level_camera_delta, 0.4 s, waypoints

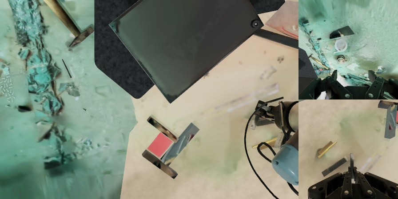R 501 929 -286, -8 98 -20, -89 2 46, 9. L -456 560 -276, 3 88 47, -100 0 6, 88. Camera 974, 19 95 -24, 98 -19 0

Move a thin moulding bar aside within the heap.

R494506504520536488491
